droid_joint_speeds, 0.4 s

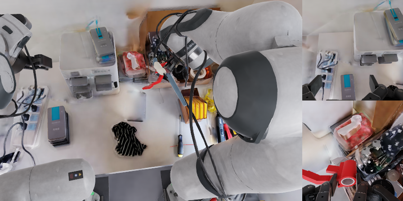R joints 9 -7 -9 -150 45 153 -94, 480 -179 176, 26 34 -90, 82 -57 2, 39. L joints 8 -63 5 -164 -2 128 11, 345 278 377, 45 -1 -89, -1 -100 1, 89. Camera -91 5 934, 47 -11 -88, -12 -99 7

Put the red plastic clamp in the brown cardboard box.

[-0.13, 0.27, -0.14, 0.38, -0.10, -0.33, -0.17, 1.00, 0.00, 0.00, 0.00, 0.00, 0.00, 0.00, 0.00, 0.00]
